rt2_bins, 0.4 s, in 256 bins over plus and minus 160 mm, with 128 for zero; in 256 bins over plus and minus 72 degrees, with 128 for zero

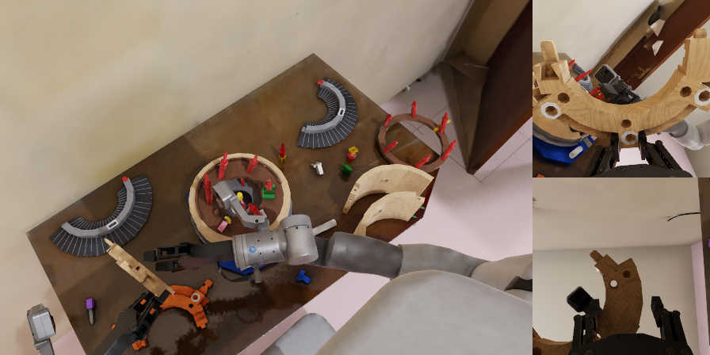R 404 69 239, 53 85 -4, -1 -4 -100, 61. L 350 96 256, 23 -97 3, -66 -14 74, 22. Camera 130 48 901, 37 -31 -88, -65 -76 0

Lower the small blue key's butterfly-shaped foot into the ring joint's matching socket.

0 122 117 128 128 128 128 35 128 128 128 128 128 128 223
